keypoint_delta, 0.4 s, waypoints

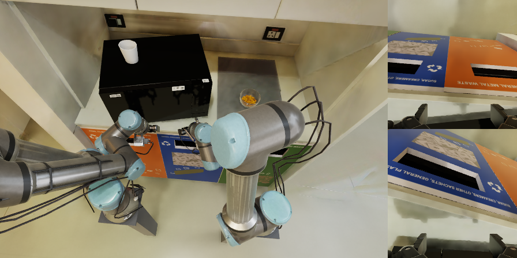R 8 940 597, -18 79 59, -96 0 -29, 88. L -219 918 562, 0 91 41, -100 0 -1, 88. Camera 991, 2 85 53, 100 -3 0

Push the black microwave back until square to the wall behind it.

R491505517469501484547502515 L506513507536493510452494514
